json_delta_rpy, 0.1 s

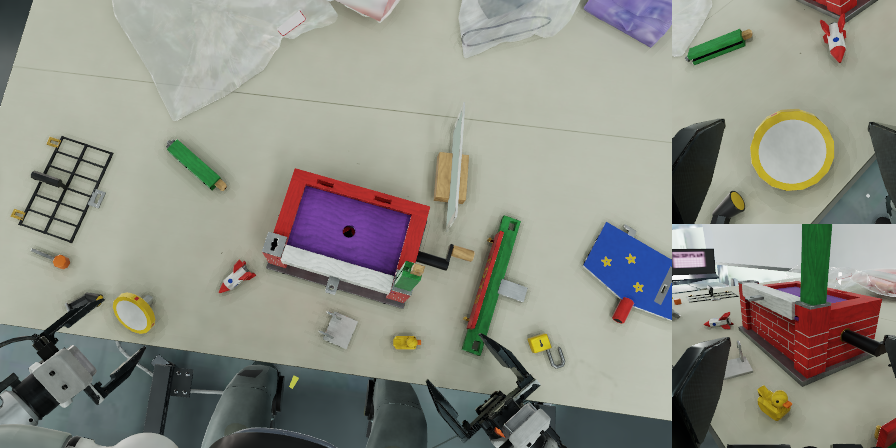R 175 -164 97, 64 76 13, 76 -65 2, 82. L 143 267 78, 78 -47 -41, -60 -73 -31, 76. Camera 141 -16 837, 24 4 -97, 17 -98 0

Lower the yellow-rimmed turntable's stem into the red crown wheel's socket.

{"right": {"grip": 1.00}, "left": {"position": {"x": -0.4, "y": 2.6, "z": -1.7}, "rotation": {"roll": 0.4, "pitch": 0.3, "yaw": 0.5}}}
